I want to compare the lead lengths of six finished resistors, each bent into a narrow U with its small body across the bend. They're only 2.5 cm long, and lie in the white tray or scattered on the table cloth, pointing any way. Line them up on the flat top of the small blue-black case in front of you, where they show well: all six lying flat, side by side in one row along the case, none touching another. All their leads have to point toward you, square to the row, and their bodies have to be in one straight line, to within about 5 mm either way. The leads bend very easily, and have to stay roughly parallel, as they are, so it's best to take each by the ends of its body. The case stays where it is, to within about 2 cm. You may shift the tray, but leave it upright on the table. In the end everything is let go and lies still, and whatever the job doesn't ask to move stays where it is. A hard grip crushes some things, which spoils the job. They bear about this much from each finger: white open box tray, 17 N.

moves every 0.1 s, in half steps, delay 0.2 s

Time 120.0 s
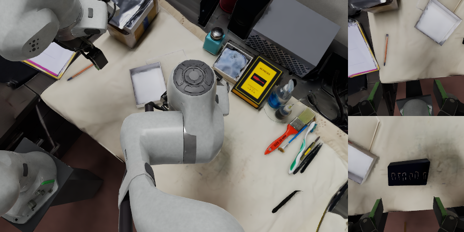C578 R508708291499600500575500433087e512584187 L445691331500600500574500433087e376586241

R502504499
R502504499
R502504499
R502504499
R502504499
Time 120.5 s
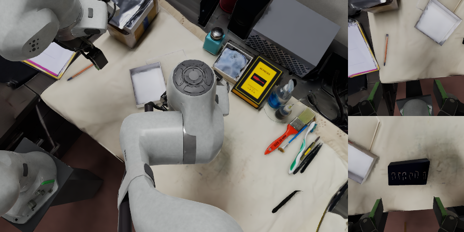C578 R508707291499600500575500433087e512584186 L445691331500600500574500433087e376586241

R502504499
R502504499
R502504499
R502504499
hold
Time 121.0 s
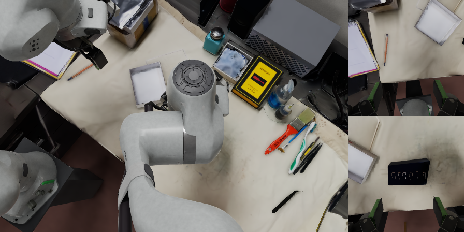C578 R508707291499600500575500433087e512584186 L445691331500600500574500433087e376586241

hold
hold
hold
hold
hold
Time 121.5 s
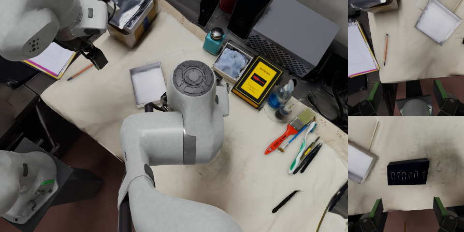C578 R508708290499600499575500433087e512584186 L445691331500600500574500433087e376586241

done
